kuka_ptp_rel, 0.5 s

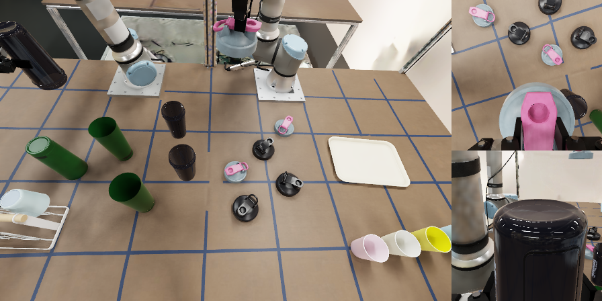R joints 31 -78 89 -27 -73 185, 318 -484 353, -21 94 -26, 98 22 -1, 73. L joints -112 -95 -59 -115 90 -95, 408 70 512, 0 0 -100, 96 -29 0, 33. Camera 819 15 709, -50 7 -86, 2 100 6

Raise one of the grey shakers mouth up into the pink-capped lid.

R: PTP_REL {A1 3.44, A2 -0.31, A3 1.44, A4 -2.13, A5 4.79, A6 -7.45}
R: GRIP(32.8)
L: PTP_REL {A1 -0.04, A2 0.04, A3 0.02, A4 0.06, A5 0.06, A6 -0.05}
L: GRIP(0.1)
